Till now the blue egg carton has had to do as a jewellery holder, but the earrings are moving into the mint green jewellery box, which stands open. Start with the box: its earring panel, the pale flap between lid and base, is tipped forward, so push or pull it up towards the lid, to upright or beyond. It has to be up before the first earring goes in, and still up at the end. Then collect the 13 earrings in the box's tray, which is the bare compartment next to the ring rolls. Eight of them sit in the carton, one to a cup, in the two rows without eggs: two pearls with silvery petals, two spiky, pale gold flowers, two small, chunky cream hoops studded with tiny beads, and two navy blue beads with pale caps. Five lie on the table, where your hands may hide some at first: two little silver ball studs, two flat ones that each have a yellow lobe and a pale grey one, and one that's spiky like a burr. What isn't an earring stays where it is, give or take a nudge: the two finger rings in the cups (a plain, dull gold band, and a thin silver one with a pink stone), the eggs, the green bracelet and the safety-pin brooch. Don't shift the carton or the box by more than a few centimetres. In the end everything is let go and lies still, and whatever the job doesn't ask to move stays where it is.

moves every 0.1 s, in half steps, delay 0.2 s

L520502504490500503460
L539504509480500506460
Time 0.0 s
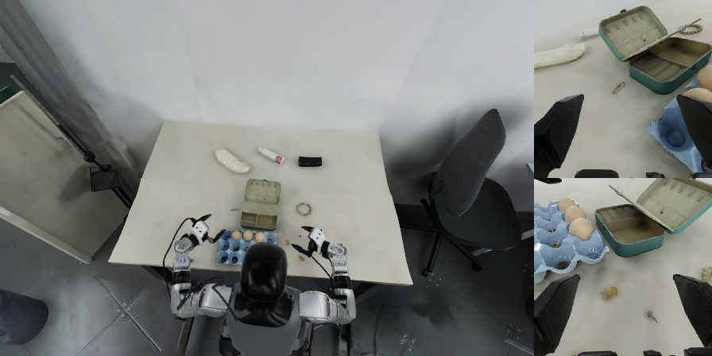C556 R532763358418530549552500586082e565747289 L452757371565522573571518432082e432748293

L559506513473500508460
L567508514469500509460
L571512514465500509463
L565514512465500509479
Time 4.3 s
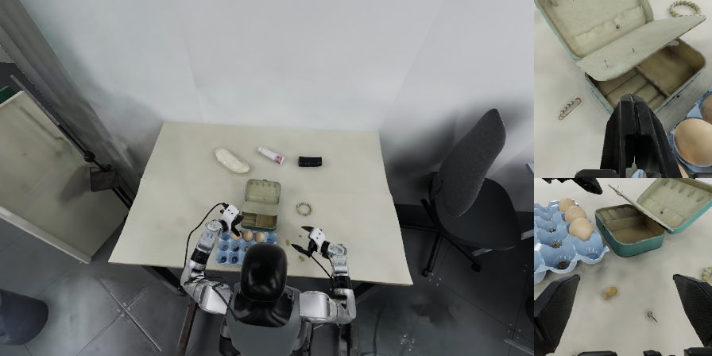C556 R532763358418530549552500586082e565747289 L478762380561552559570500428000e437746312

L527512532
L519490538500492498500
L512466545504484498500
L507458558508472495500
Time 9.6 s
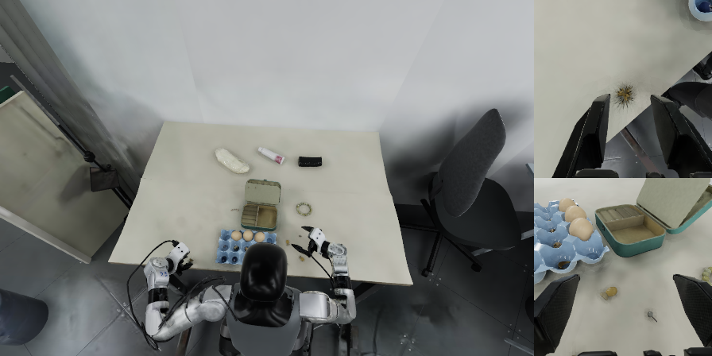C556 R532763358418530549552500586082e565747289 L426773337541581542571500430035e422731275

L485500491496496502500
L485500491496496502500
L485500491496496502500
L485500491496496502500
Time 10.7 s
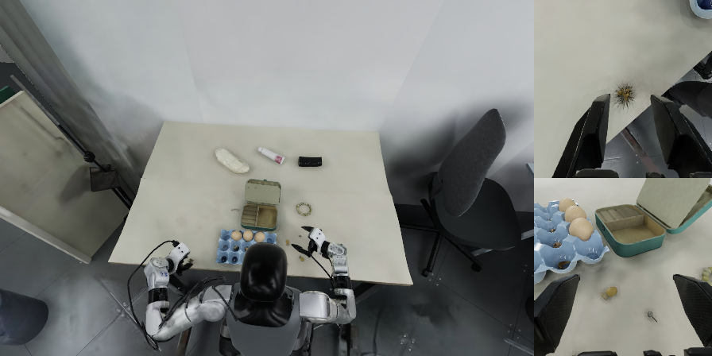C556 R532763358418530549552500586082e565747289 L426774337541581542571500430035e422731275

L485500491496494502500
L485500491496496502500
L485498491
L485500491
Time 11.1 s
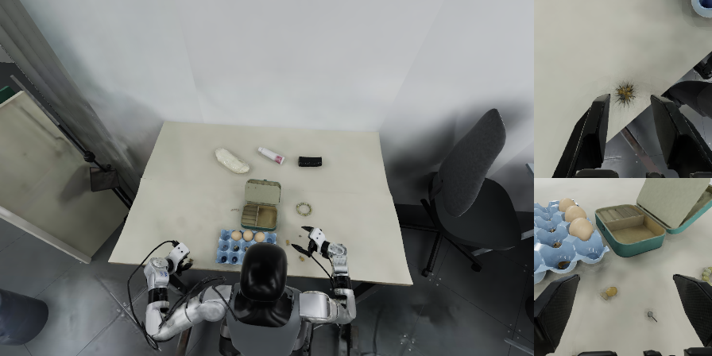C556 R532763358418530549552500586082e565747289 L425774337541581541571500430035e422731275

L485500491
L485500491498496504500
L485500491498496502500
L485498493
L485498493496496502500
L483500491496494502500
L488504495496488504500
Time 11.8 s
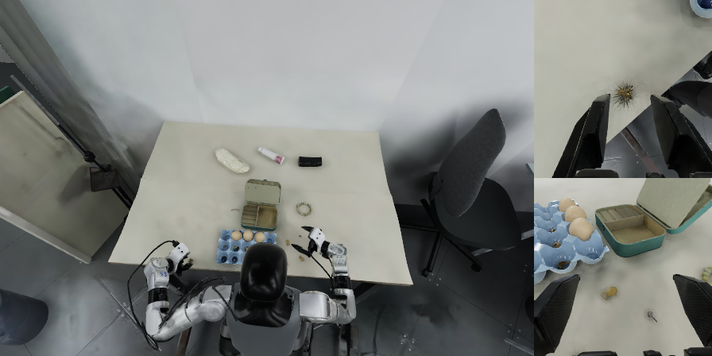C556 R532763358418530549552500586082e565747289 L426774337541581542571500430035e422731275

L490508497496482502500
L492508497496482502500
L492510497496482502500
L494512499498480502500
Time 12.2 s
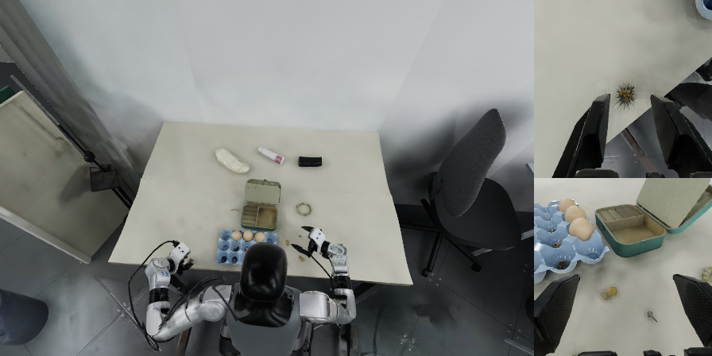C556 R532763358418530549552500586082e565747289 L426775337539581543574500433035e422732275

L494510499498482500500
L492512495496488500500
L490514495496492502500
L489514493496494502500
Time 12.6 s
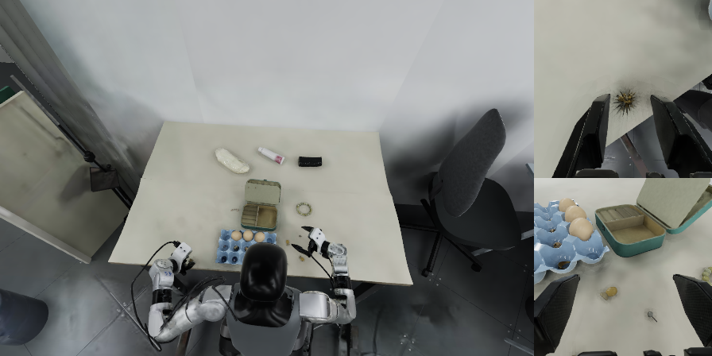C556 R532763358418530549552500586082e565747289 L427776338536581546579500439035e423733274

L487516491496494502500
L485516491496494502500
L485516491496494502500
L483516489496496502500
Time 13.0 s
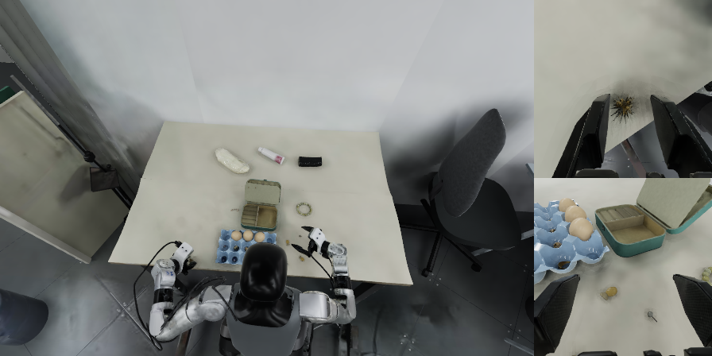C556 R532763358418530549552500586082e565747289 L428778339536581546580499439035e423734275

L483516489496496502500
L500500500500500500500
L500500500500500500500
L497498494
